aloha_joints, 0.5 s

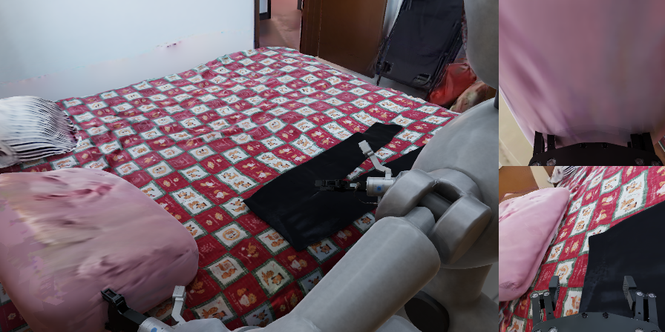R joints -14 -3 0 -100 30 29 22, 458 -71 136, 80 56 -21, 29 -66 -69, 69. L joints -5 70 52 -70 6 20 42, 447 633 131, 92 38 -8, -16 19 -97, 59. Camera -188 699 880, 66 -50 -56, -60 -80 0
[-0.079, 1.228, 0.906, -1.218, 0.113, 0.348, 0.736, 0.85, -0.253, -0.045, -0.006, -1.753, 0.531, 0.502, 0.392, 1.00]

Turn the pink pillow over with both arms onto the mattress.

[-0.080, 1.223, 0.903, -1.219, 0.112, 0.356, 0.737, 0.00, -0.253, -0.045, -0.006, -1.753, 0.531, 0.502, 0.392, 1.00]
